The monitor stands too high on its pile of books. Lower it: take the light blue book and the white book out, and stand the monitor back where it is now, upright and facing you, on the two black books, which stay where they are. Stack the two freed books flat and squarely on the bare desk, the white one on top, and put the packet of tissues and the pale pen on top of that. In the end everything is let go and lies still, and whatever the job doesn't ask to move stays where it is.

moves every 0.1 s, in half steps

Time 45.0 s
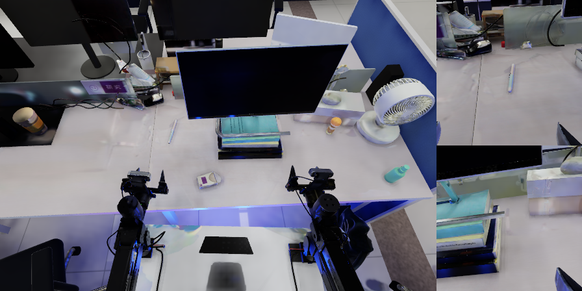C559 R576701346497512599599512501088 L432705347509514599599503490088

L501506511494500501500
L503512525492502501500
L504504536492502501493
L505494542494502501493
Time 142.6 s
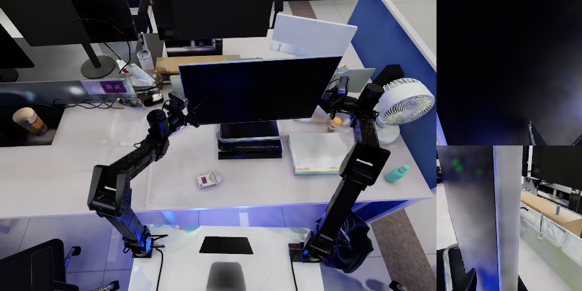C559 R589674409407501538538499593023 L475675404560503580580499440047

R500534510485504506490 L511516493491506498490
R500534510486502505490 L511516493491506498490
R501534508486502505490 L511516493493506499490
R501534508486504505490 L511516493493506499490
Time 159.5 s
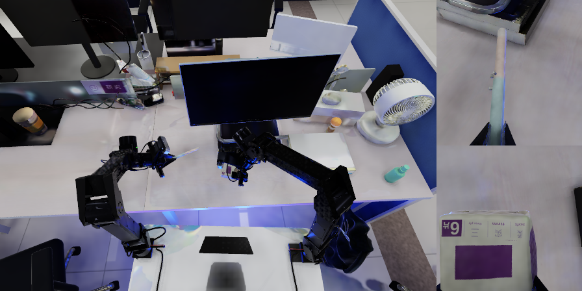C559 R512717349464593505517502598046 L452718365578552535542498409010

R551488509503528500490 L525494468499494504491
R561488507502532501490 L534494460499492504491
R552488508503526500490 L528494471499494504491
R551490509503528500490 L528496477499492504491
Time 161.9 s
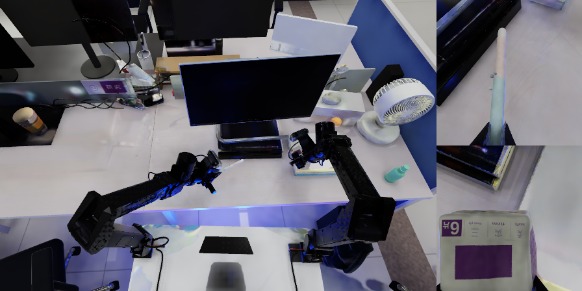C559 R578713361485593532592501540046 L498715348573556539549497413010

R557506532503518500490 L540494516506492499491
R576508536501522498490 L552494515506492499491
R549506525501514498490 L532494517504492501491
R547506527503514500490 L532494517504492501491
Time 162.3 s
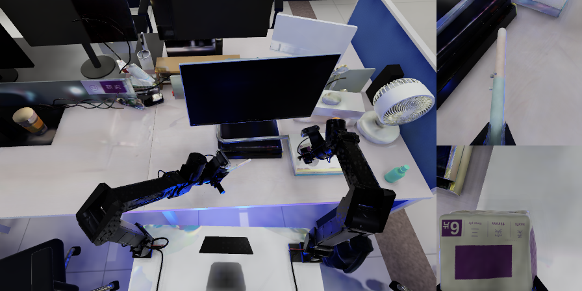C559 R588715365489593534596501530046 L506714348573556540549498413010

R558508530503518500490 L540496516504492501491
R576510536501524498490 L551496512504492501491
R549506525501516498490 L533494516506492499491
R551506525501516498490 L533494516506492499491
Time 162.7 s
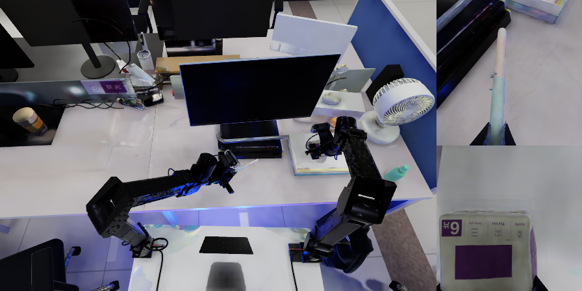C559 R599716370492593535598501519046 L514715348572557540550498413010

R563508529501520498490 L542494518506492499491
R578510533501524498490 L553492513506492499491
R551506522501516498490 L532494515506492499491
R553506523502516497490 L533494516506492499491
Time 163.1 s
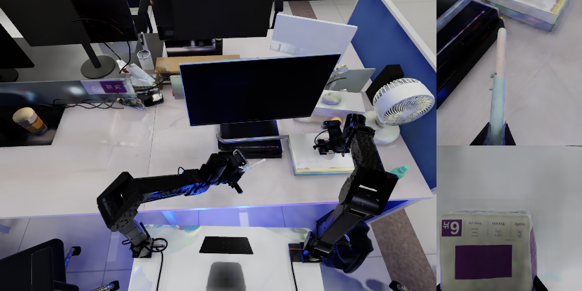C559 R608717374496593536600502508046 L521715348572557540550498413010

R563508529500520497490 L543494516506492499491
R578512533500526497490 L553494513506492499491
R552508521500518497490 L533494513506492499491
R539508512500516497490 L540496514506492499491
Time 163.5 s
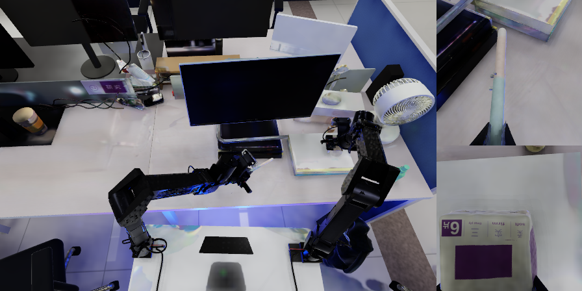C559 R619719378501593536600501495046 L529715349571556542551499414010

R539510515501516498490 L557496514503492500491
R533510513500514497490 L547496511503492500491
R527516511500508497490 L540498511504492501491
R520518510 L540500514504492501491
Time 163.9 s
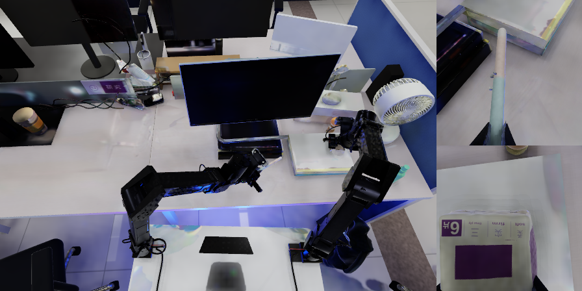C559 R623721380503594535599501489046 L539715349571556542552499414010

R518522509 L540500511504492501491
R517516508 L530498511504492501491
R511516506 L524498511504492501491
R508518503 L520498513503494500491
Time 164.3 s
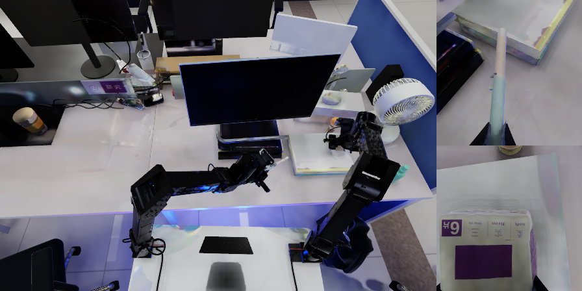C559 R625724381503594535599501488046 L545715350571556543552499415010

R506518502 L517498511503494500491
R506516502 L515498510504494501491
R506516505 L515498510504494501491
R506516505 L514498511504492501491
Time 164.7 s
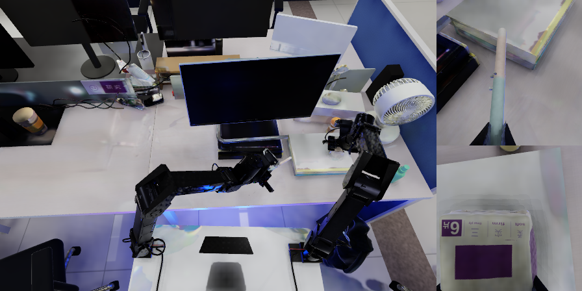C559 R625726381503594535599501488046 L548715350571556543552499415010

R506516502 L513498513504492501491
R506512502501500498521 L510498510504494501491
R505508504501500498521 L503498510503494500491
R505504504501500498512 L500498510503494500491
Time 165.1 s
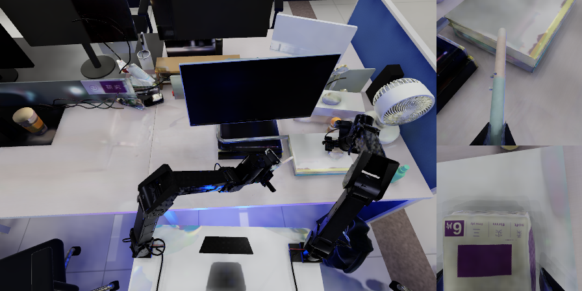C559 R625727381503593535599501488065 L549715350571556543553499415010

R506504502 L500498510504494501491
R506504502 L500498510504494501491
R504504501 L500498510504494501491
R503504502 L501498508
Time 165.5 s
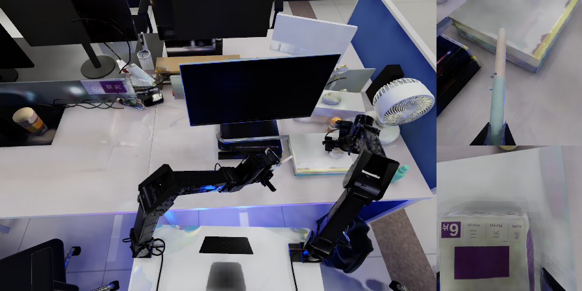C559 R625728381503593536599501488065 L549715351569556545554500416010

L502496504
L500496503
hold
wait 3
R501474498500502500505 L525504510
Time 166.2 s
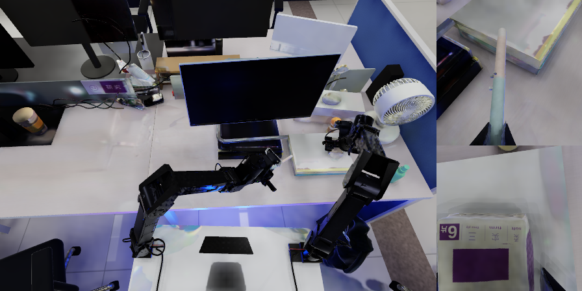C559 R625728381503593536599501488066 L550715351569555546555501416010

R501448496500502500505 L551510519
R501426488501502498508 L562520521
R503418480501502498506 L561524520
R503432480 L549520515
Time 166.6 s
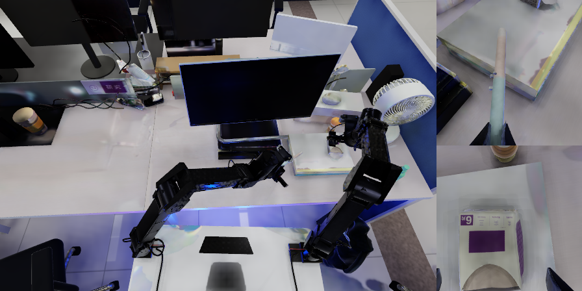C559 R626717380504593537599500487074 L561716355570554547555501416010

R507442468512506497506 L550520517
R508444458524512496505 L561522520
R510450467525512494500 L547520514
R514448473528512494505 L541522509
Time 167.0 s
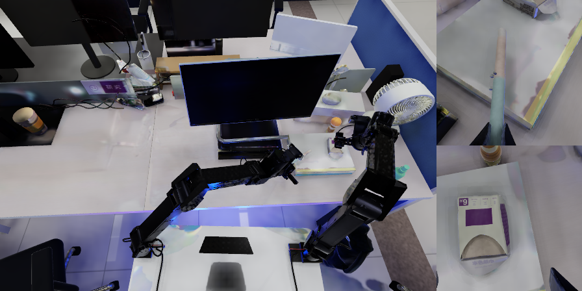C559 R628706373510588547598498481080 L573719360570554546555501416010

R514448463529512495505 L546518516
R516448464528512497500 L541518512
R513450467527512495500 L537522511
R510454465525512497500 L543520513
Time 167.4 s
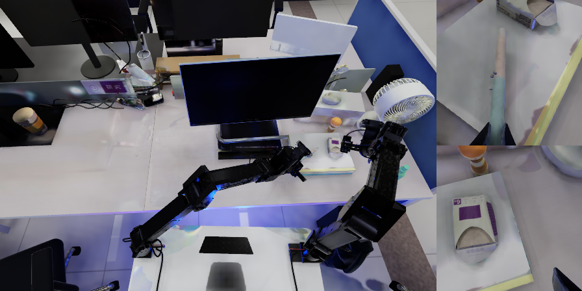C559 R631698365517579559596499473083 L582721363570554547555501416010

R507466478518508499500 L539522512
R502482497510502500500 L528528507
R498496503 L516532502
L507536501
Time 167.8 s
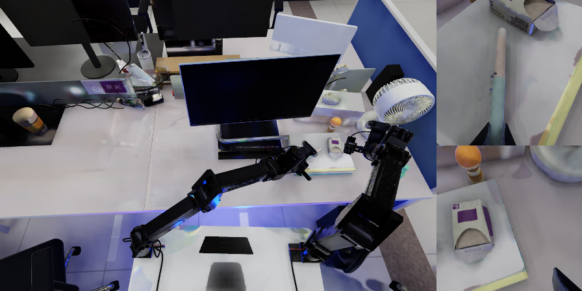C559 R632695363519576562596499471083 L587726365570555546555501416010

L503538500
L501536498
L501522498500500500519
L497518498499500502519
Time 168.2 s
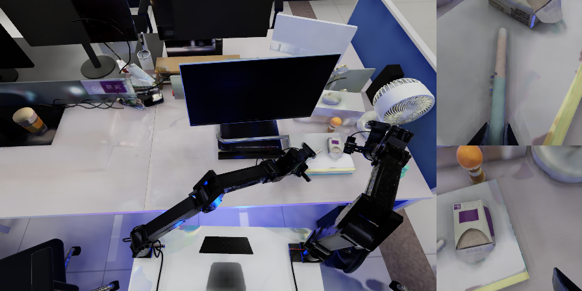C559 R631695363519576563596500471084 L588728366570553547555501417020

L495518496496500505515
L495518493496502505500
L496518492496502505500
L495518493496502505500
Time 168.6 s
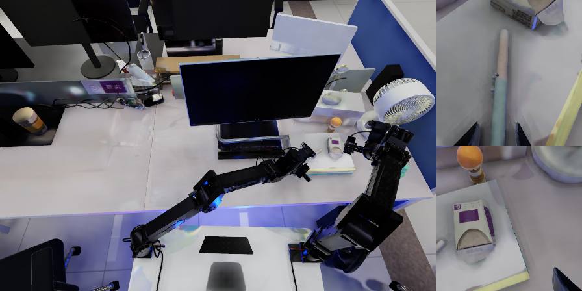C559 R631695363519576563596500471084 L588728366570553548556501417028

L495518493495502506500
L495518493496502505500
L495516493496502505500
L489496489496502505506
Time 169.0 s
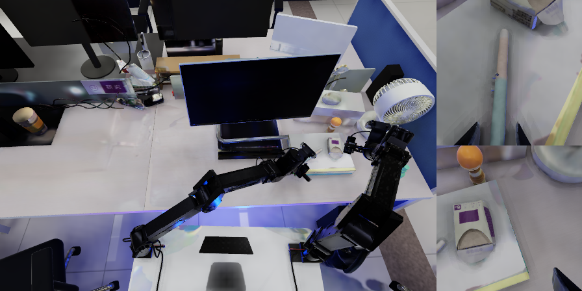C559 R631695363519575563596500471084 L588728366570553547556500417029

L482476484498502506506
L476454482499502504511
L476432482501500498508
L471412482505500494521
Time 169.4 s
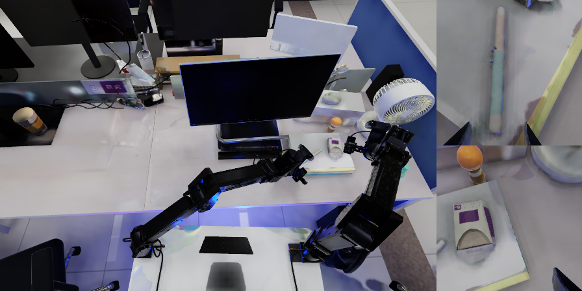C559 R631695363519575563596500471084 L581726360566561543554501416044

L468400483507498488518
L479410491508498486510
L482416491508496486519
L477422490507496488518
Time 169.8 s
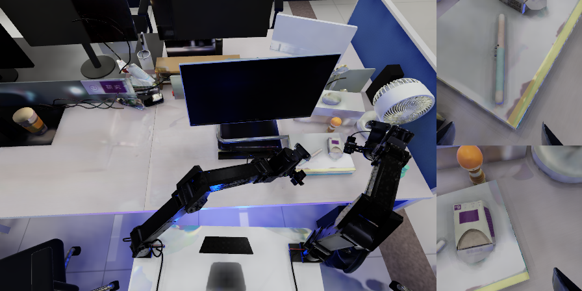C559 R631695363519575563596500471084 L575718356567561543553501415066

L477420490507496488510
L482424496508496486500
L486436499507496488513
L490442503507496488513
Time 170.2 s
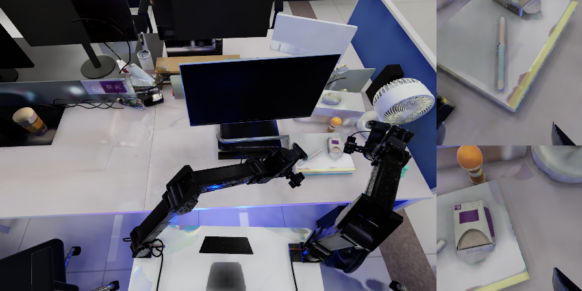C559 R631695363519575563596500471084 L570711352567561543553501415084

L495444503507496488507
L498446506507494488500
L498450506506494489500
L496452505506496489500
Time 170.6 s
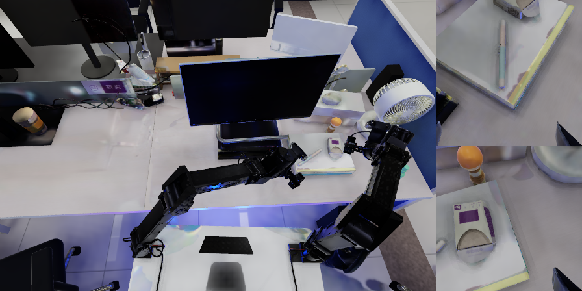C559 R631695363519575563596500471084 L568708351567560543553501415087

L496452505507496491500
L498452506507496491500
L502456507506496489500
L504462511506496489500
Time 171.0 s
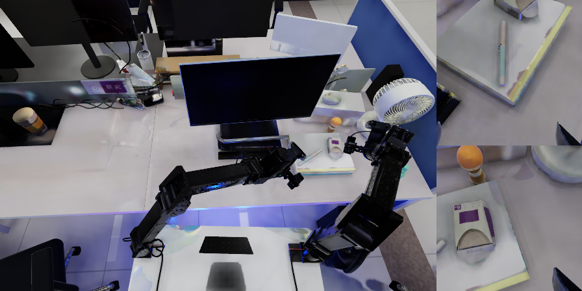C559 R631695363519575563596500471084 L567706350567560543553501415087

L506466512506496489500
L506464512507496488500
L506464512507496488500
L509460515507496488500
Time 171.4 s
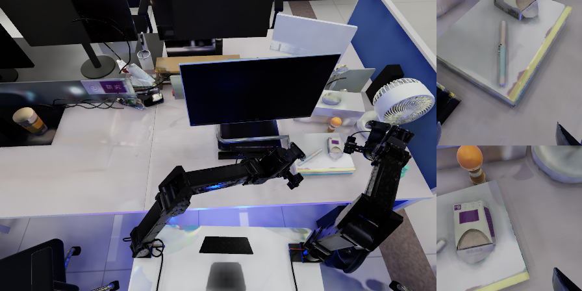C559 R631695363519575563596500471084 L567705351568559544554501416087

L509464512507496491500
L504480508504498495500
L502490504
L502494501
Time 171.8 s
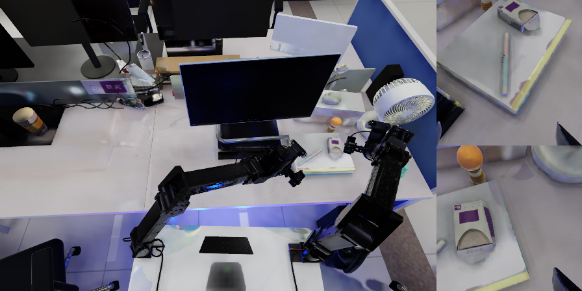C559 R631695363519575563596500471084 L567702352569556545555501416087

L502496501
hold
hold
hold
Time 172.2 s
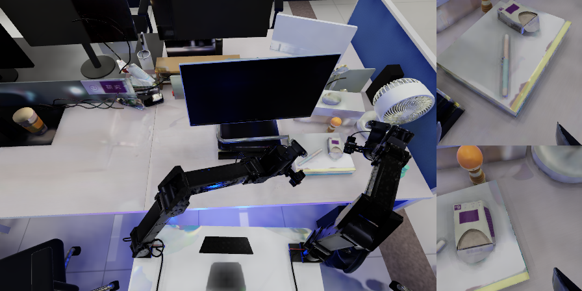C559 R631695363519575563596500471084 L568702352569556546555501416087

hold
hold
hold
hold
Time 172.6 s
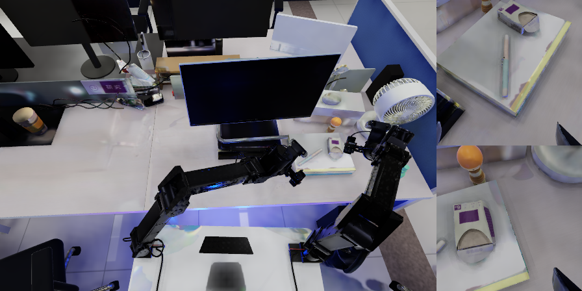C559 R631695363519575563596500471084 L568702352569556546555501416087

hold
hold
hold
hold
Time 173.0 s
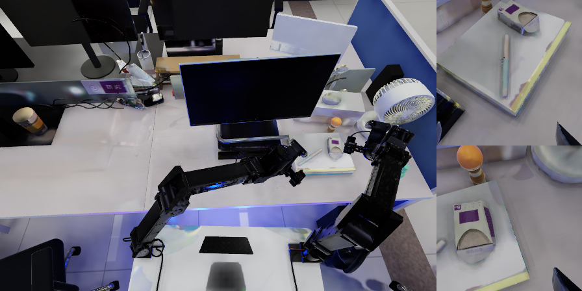C559 R631695363519575563596500471084 L568702352569556546555501416087

hold
hold
hold
hold
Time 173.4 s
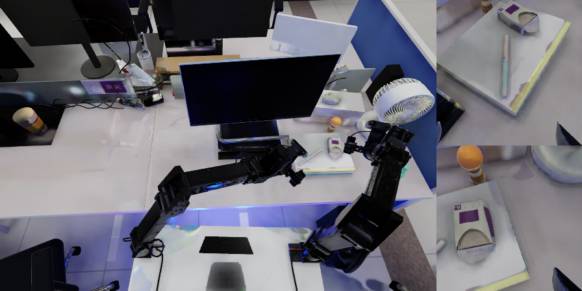C559 R631695363519575563596500471084 L568702352569556546555501416087

done
